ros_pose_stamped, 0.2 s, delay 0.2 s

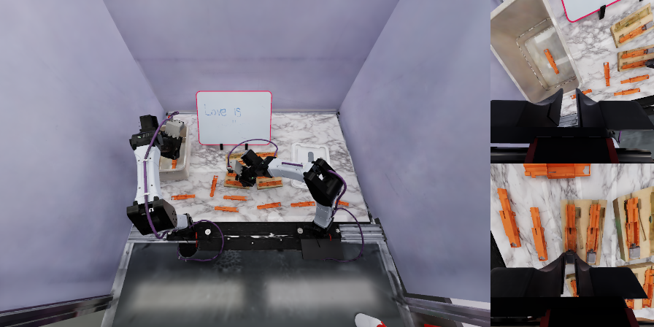R 237 45 42, 5 57 -82, 99 -13 -3, 19. L 300 352 230, 53 -13 -84, -35 -93 -7, 29. Camera -169 40 957, 49 0 -87, -1 -100 0
right_pose: {position: {x: 0.2369, y: 0.0446, z: 0.0422}, orientation: {x: -0.719, y: -0.627, z: -0.216, w: 0.209}}
right_gripper: {position: 0.0190}
left_pose: {position: {x: 0.3000, y: 0.3519, z: 0.2300}, orientation: {x: 0.942, y: -0.180, z: 0.282, w: 0.016}}
left_gripper: {position: 0.0295}

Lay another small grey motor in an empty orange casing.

right_pose: {position: {x: 0.2381, y: 0.0397, z: 0.0423}, orientation: {x: -0.718, y: -0.629, z: -0.216, w: 0.205}}
right_gripper: {position: 0.0000}
left_pose: {position: {x: 0.2752, y: 0.3335, z: 0.2449}, orientation: {x: 0.924, y: -0.323, z: 0.190, w: 0.072}}
left_gripper: {position: 0.0525}
